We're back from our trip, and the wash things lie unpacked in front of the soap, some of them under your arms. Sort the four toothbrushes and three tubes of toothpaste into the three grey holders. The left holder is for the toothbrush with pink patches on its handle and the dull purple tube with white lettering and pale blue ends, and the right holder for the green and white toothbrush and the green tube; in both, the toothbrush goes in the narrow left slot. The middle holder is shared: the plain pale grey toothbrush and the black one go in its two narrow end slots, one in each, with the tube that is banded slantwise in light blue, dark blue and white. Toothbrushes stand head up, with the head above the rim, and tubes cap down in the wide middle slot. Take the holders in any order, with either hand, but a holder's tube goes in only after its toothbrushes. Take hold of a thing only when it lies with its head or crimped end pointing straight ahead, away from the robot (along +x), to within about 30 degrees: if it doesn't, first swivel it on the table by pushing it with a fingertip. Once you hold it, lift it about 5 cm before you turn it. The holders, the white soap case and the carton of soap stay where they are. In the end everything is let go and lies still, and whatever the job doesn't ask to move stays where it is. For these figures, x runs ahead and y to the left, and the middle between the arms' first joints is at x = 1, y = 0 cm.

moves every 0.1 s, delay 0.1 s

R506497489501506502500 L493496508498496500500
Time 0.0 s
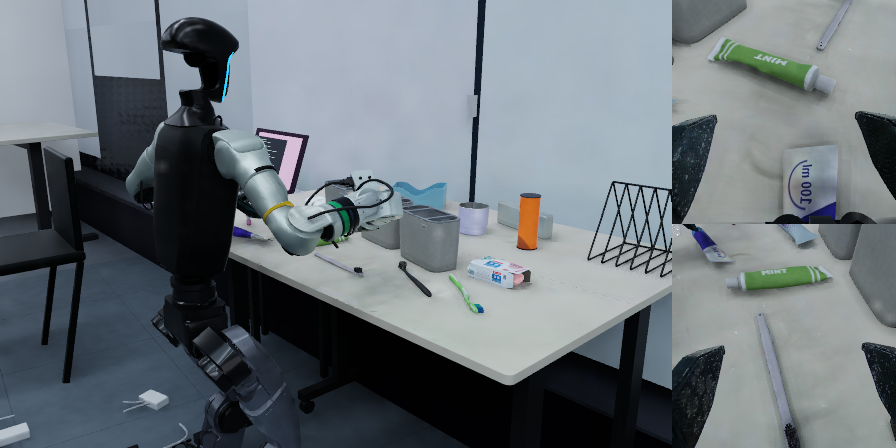C515 R506586566469541586594501533082e484570499 L460594620581543461455503411082e387573608

R511495478501511504500 L486492517495491499500
R516490469502516506500 L480488525492487499500
R518485467504518506500 L479485529492486498500
R514487477504513504500 L485488521494490499500
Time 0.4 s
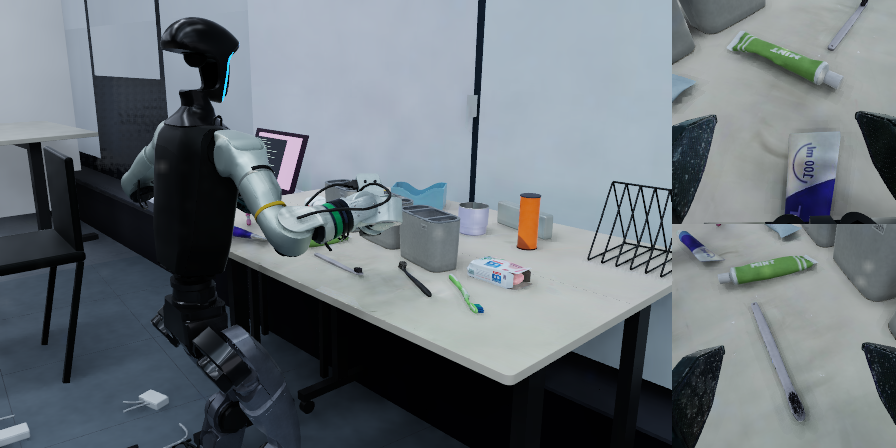C515 R510585556481539590598508517082e480569495 L454591627586541469467497406082e384572606

R515487477504513504500 L484487522494489499500
R517488471503515505500e490488486 L481487525493488499500
R514491475502513505500e492488487 L484489521495490499500
R515489476503513504500 L484488522495489498500
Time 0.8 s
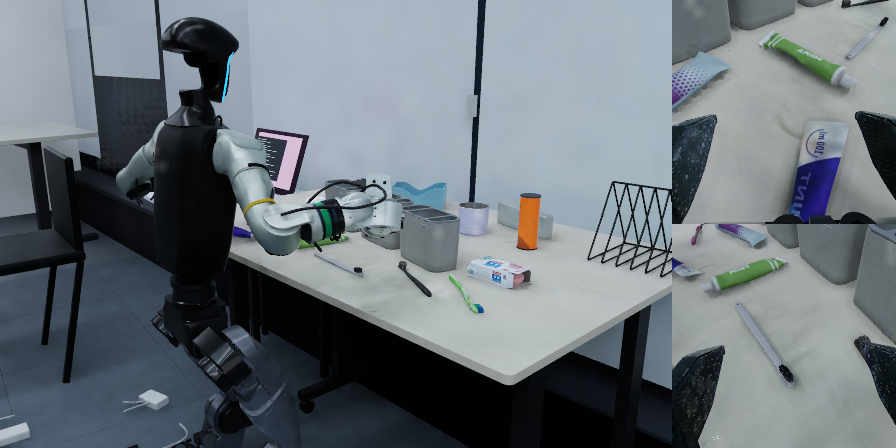C515 R515583547494537593599513501082e476566491 L448588634590538478480491403082e382570606

R517488472504515505500 L481487524493487499500
R514491475503513504500 L484489520494490499500
R514489474503513504500 L483488522494490499500
R515489470503515505500 L480487525493488499500
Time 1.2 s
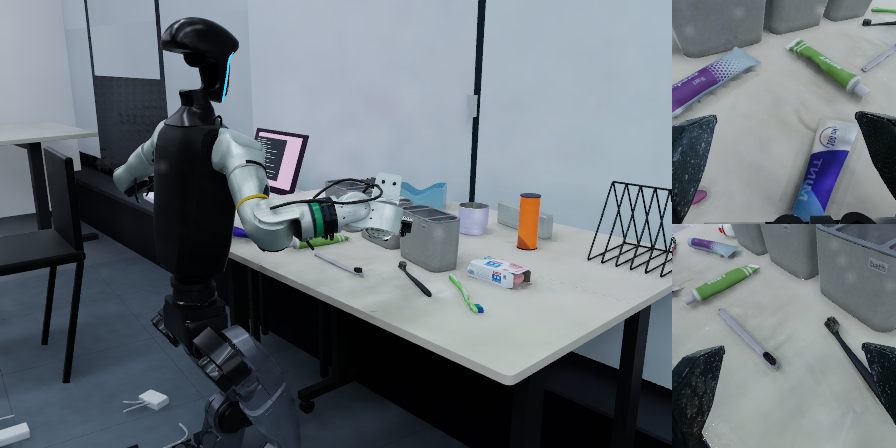C515 R520580539507535594597518486082e473564488 L443585641592536486492484402082e381568606

R512491475502513505500 L483489521494490499500
R514490474503513505500 L483488521494489499500
R516489470503515506500 L480487524493487499500
R513492474502513505500 L483489520495489499500
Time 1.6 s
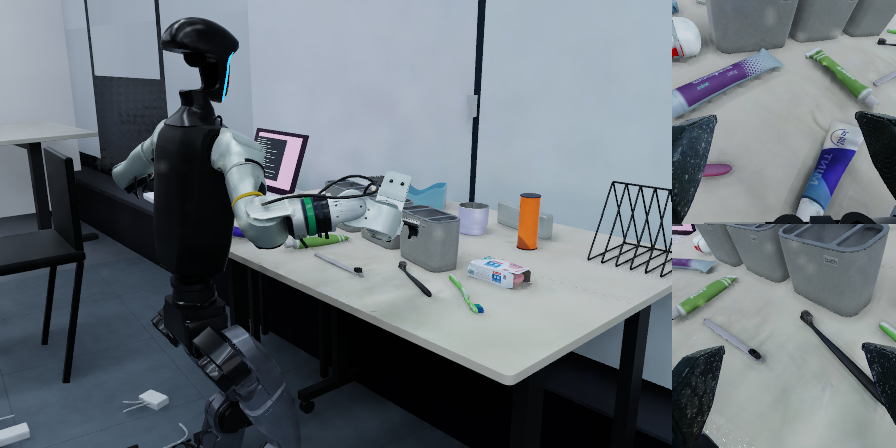C515 R524578530519534592593524472082e472562486 L437582648593535495503478403082e380566606

R513491473502513505500 L482488522494489499500
R515490469503515506500e498486494 L480487525493488499500
R513492474502513505500e498487495 L483489521494490499500
R512492476503513504500 L484489519495490498500
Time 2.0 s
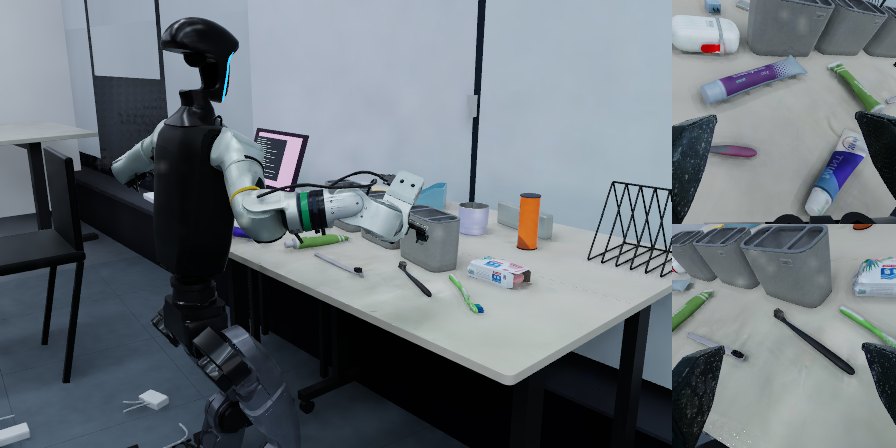C515 R529576520532535588585530457082e471559485 L431579655593535505517471406082e379563608

R512492478503512503500 L485490518495491499500
R512492476502512504500 L485489518495491499500
R509494481501509504500 L488491514496493499500
R507495484501508503500 L490492511497494499500
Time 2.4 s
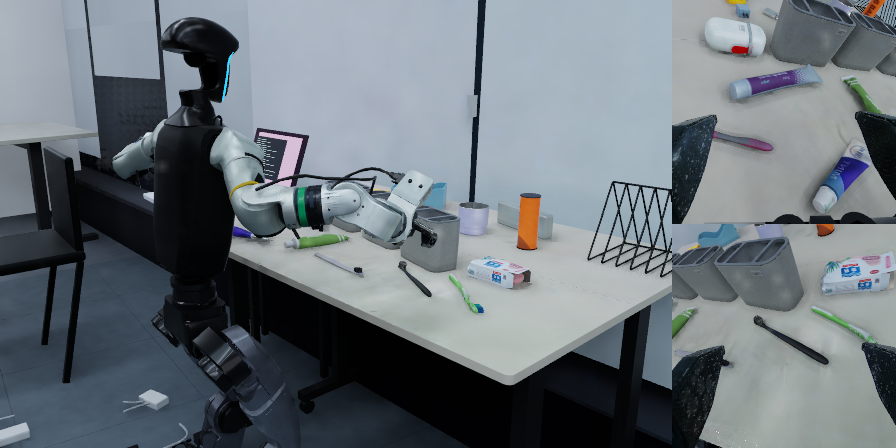C515 R534573512543534583577535446082e472557484 L426576662593535514527464411082e380560610

R506495487501506502500 L492493509498495499500
R505495488501506502500 L493493508498496499500
R504496489501505502500 L494494508498496499500
R504496491501504502500 L495494507499497499500
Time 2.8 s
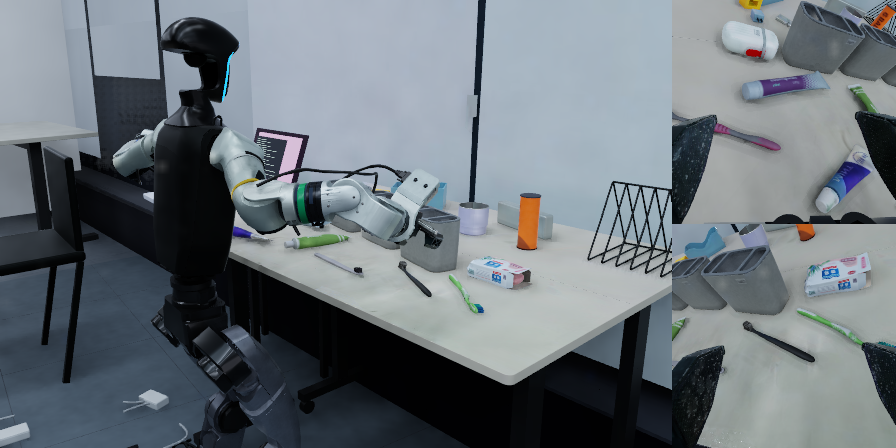C515 R535572509548535581572537441082e472555484 L423575664592535518532462413082e380559611

R504497491501504502500 L496494507499497499500
R503497491501504502500 L496493506499497499500
R502497493501503501500 L496494505
R501497496 L498495503
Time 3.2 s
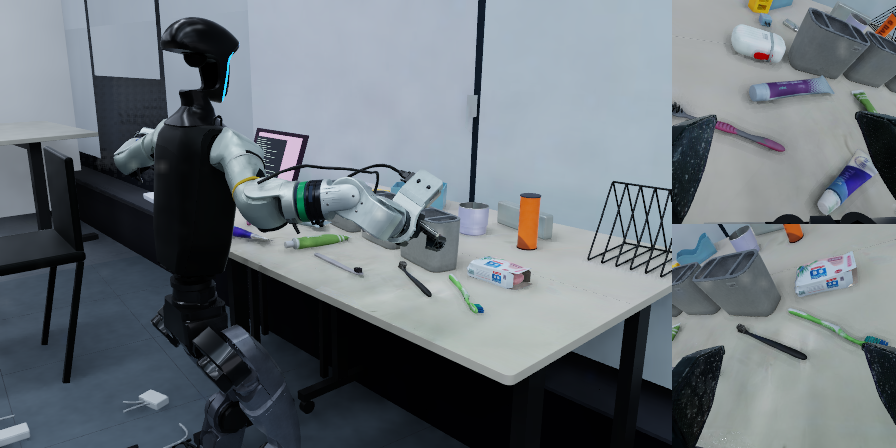C515 R537572506550535579569539439082e473554484 L422574666591535520534461415082e380558612

R501497498 L499496502
R500498499 L500496501
L500496501
L500496501
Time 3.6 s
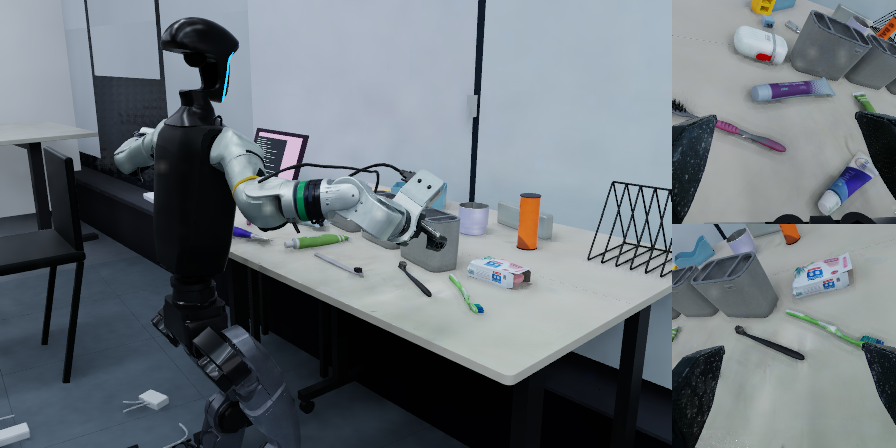C515 R537572505551535578568539438082e473554484 L422574666591535521535460415082e380558612

L500497501
R500498500
hold
hold
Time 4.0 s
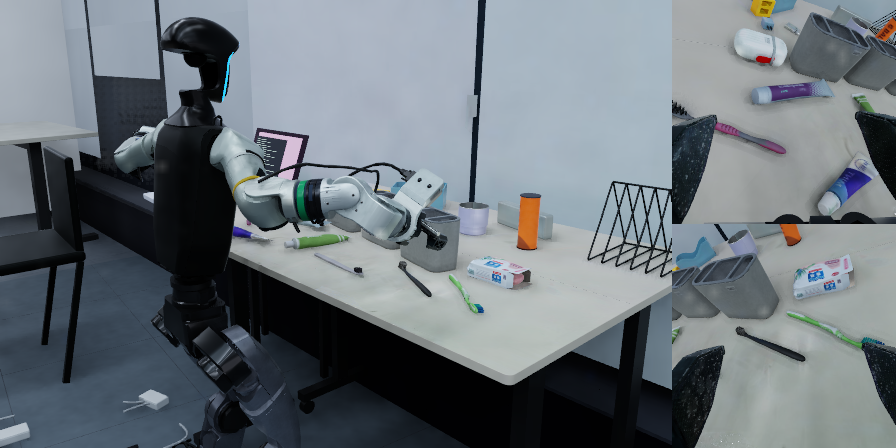C515 R537571505551535579568539438082e473554484 L422573667591534521535460415082e380557612

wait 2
R507507511495501503488
R515515522491501505488
R514517524490501506493
R514520524489501507487
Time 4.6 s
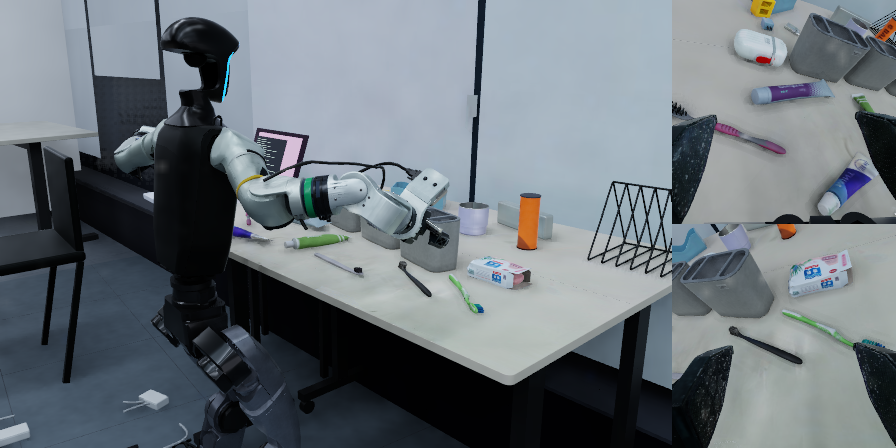C515 R541574511550542575567536435071e476554485 L422573667591534521535460415082e380557612

R515523525487501508488
R515521524487501508494
R511524521485502510493
R509526520482502511493
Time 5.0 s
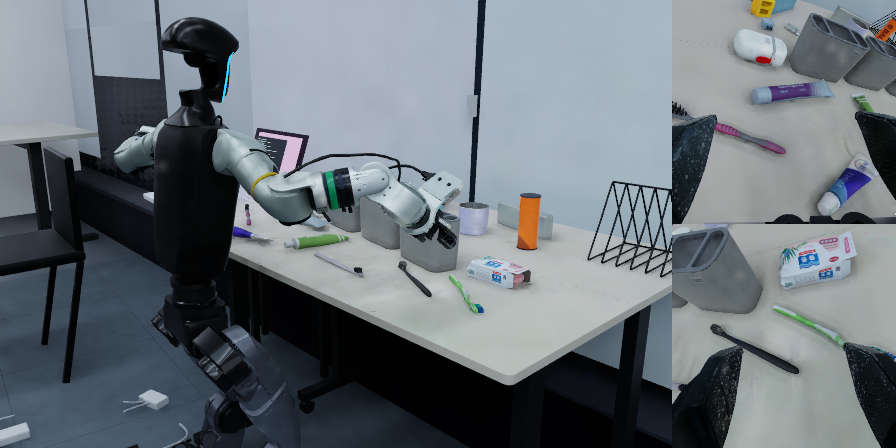C515 R547580519548557567563532429058e483553490 L422573667591534521535460415082e380557612

R507525519480502512494
R504526514479502513500
R501526508478503513500
R499526504476503513500
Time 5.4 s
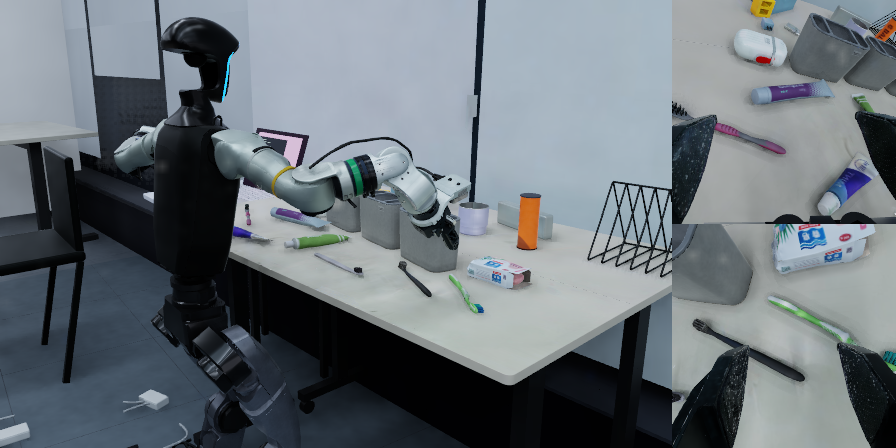C515 R549585528541572557560526424052e491551496 L422573667591534521535460415082e380557612

R498524501476503512500
R497523500477503512500
R497518496483503508500
R499514496484502507500
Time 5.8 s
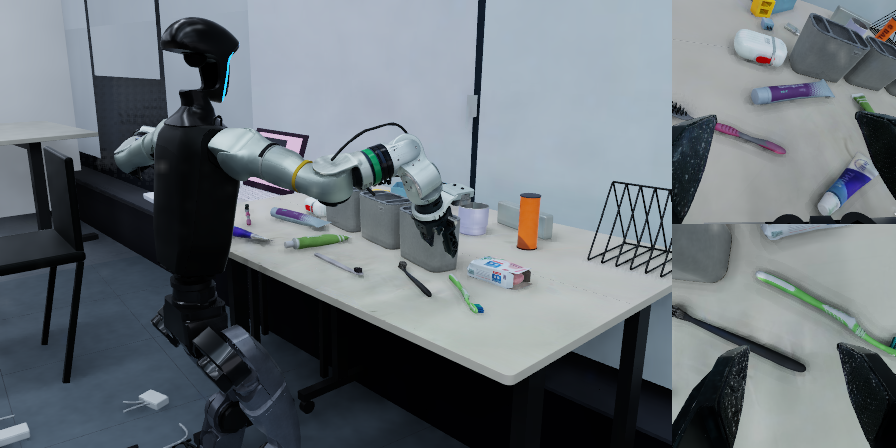C515 R549591532530588536556515418052e498549505 L422573667591534521535460415082e380557612

R500510498486502505500
R502508501486501505500
R500508498488501504500
R501506499488501504500
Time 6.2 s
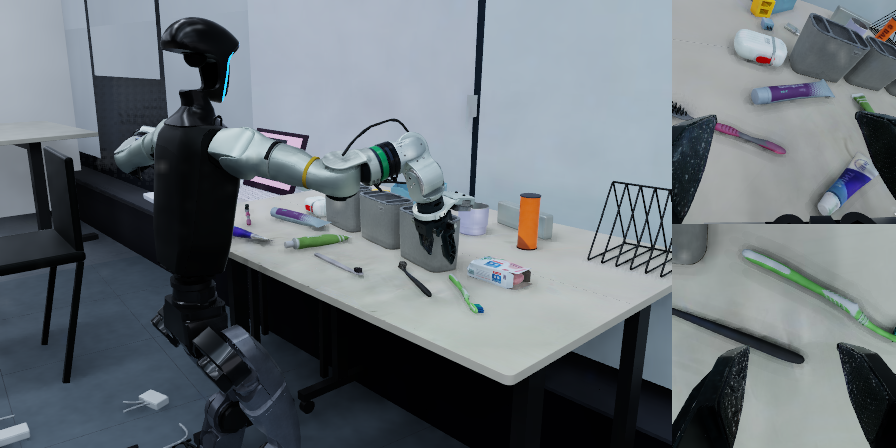C515 R549595532524594524554507416052e502548512 L422573667591534521535460415082e380557612

R501506500488501504500
R502505501488501504500
R502503497491501502500
R503500496494500500500
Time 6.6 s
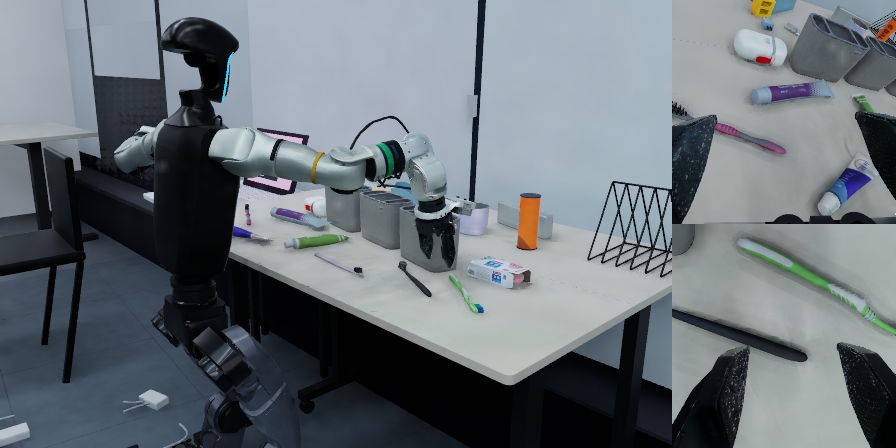C515 R549597534519597515553503415052e504547517 L422573667591534521535460415082e380557612

R503498497497499498500
R504496500497499498500
R504496502498499498500
R504496500498499498500
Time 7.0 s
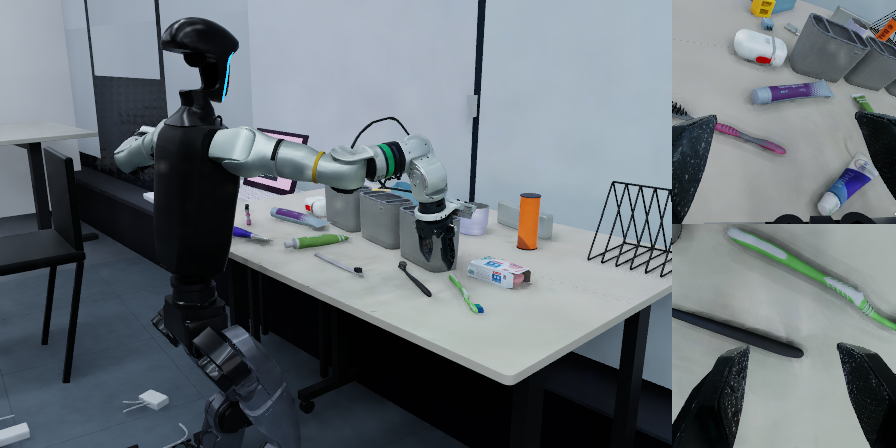C515 R549597533518597513552501415052e504547518 L422573667591534521535460415082e380557612

R503498499
R502498501
R501498501
hold
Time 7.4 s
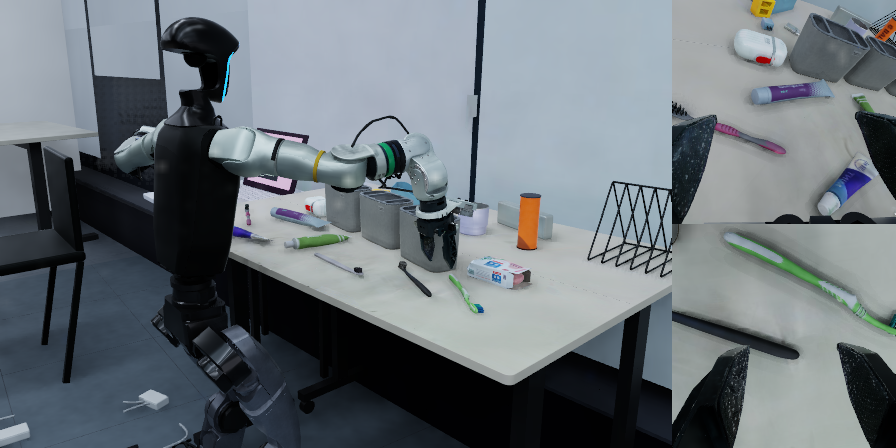C515 R549597533519597512553500415052e504547519 L422573667591534521535460415082e380557612

hold
hold
hold
R501502500500497500482
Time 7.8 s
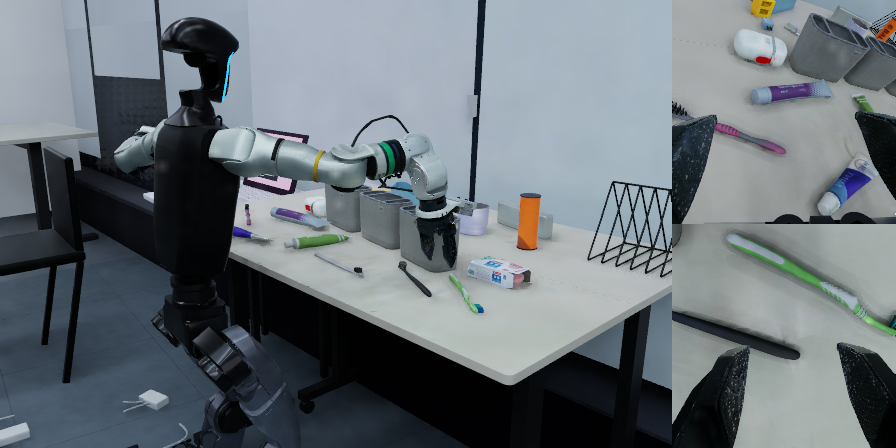C515 R549597533519597512553500415052e504547519 L422573667591534521535460415082e380557612

R501504501500494500482
R502506500500491500473
R501506499500491500481
R501509497499491500479
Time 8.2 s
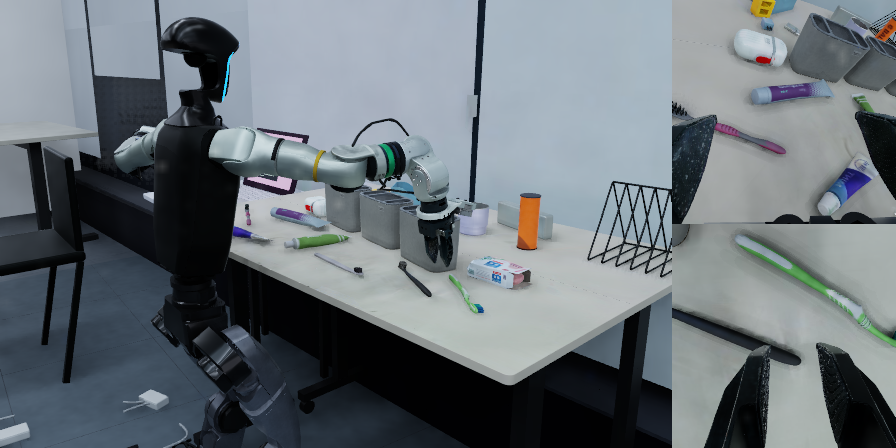C515 R550598534519597514561500420019e504547519 L422573667591534521535460415082e380557612

R501512498499491500487
R500515498499494500490
R500516498499497501500
R499514498
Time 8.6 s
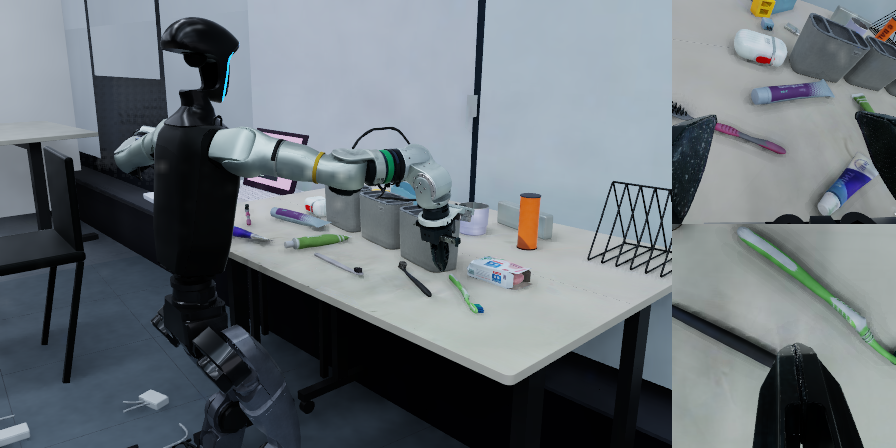C515 R550601534518597515567499426000e504548519 L422573667591534521535460415082e380557612

R500512497
R499511496
R499511498
R500511498
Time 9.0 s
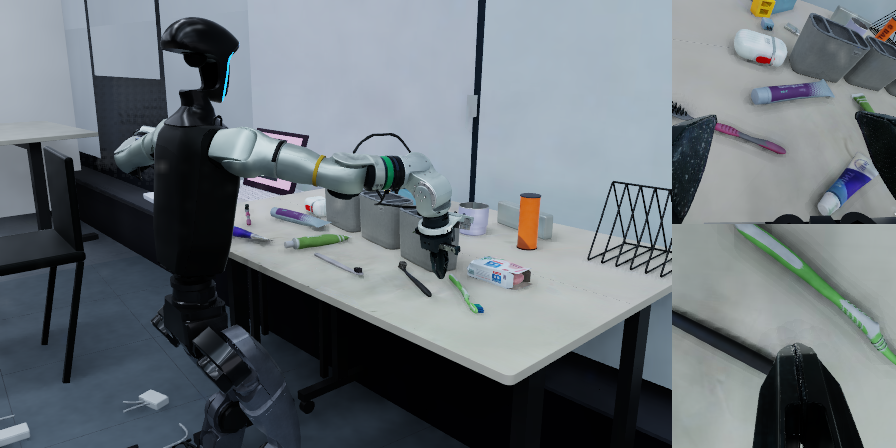C515 R550605534517597515567500426000e504550520 L422573667591534521535460415082e380557612

R500509498
R499506496
R499504496
R499503497
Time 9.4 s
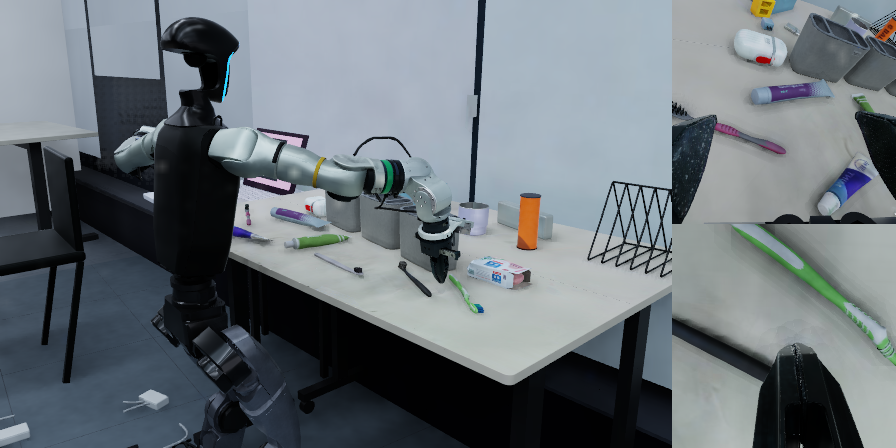C515 R550607534517597516567500426000e504551521 L422573667591534521535460415082e380557612

R499502497
R499502498
R499502498
hold
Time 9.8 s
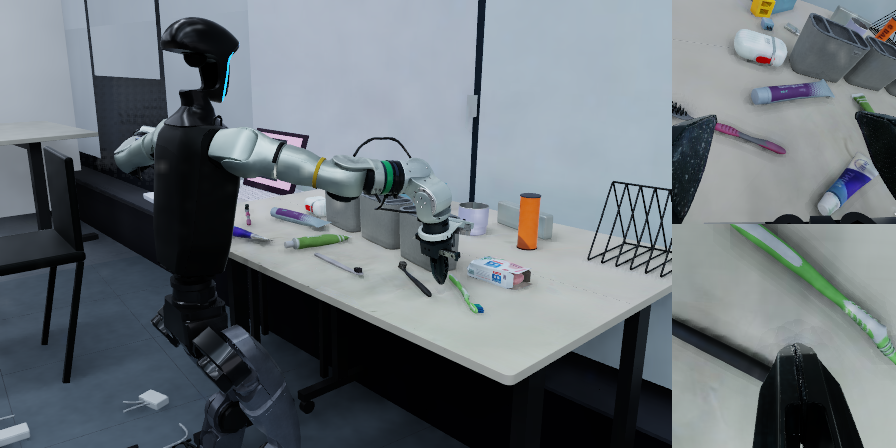C515 R550607533517597515567500426000e504552521 L422573667591534521535460415082e380557612

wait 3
R500503500
R500505500
R500507500
R500507500
R500507501
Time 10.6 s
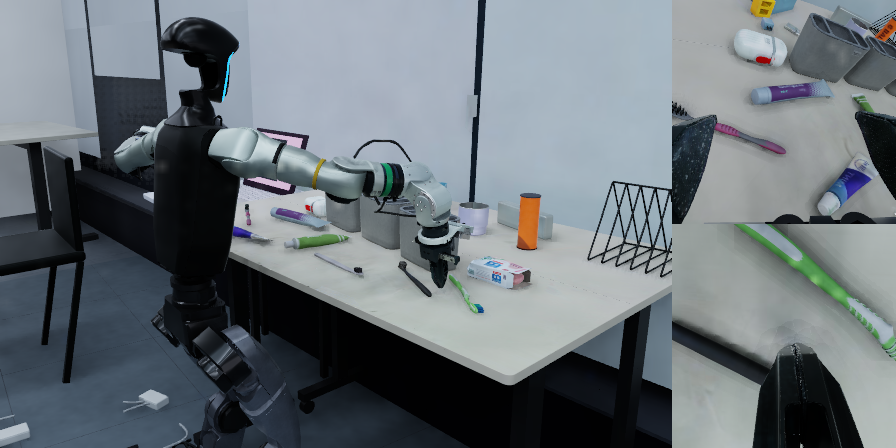C515 R550610533517597515567500426000e503552521 L422573667591534521535460415082e380557612

R500506501
R501506501
R501507501
R500500500
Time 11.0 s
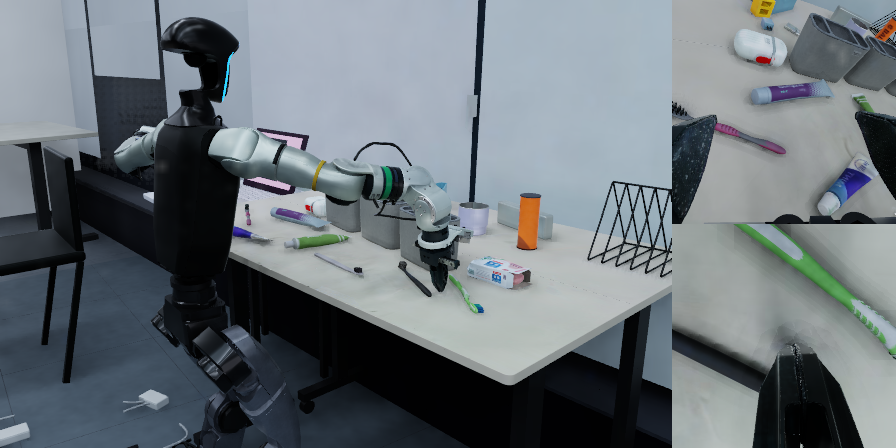C515 R550611533517597516566500425000e503553521 L422573667591534521535460415082e380557612

R500500500500500500500
hold
hold
hold
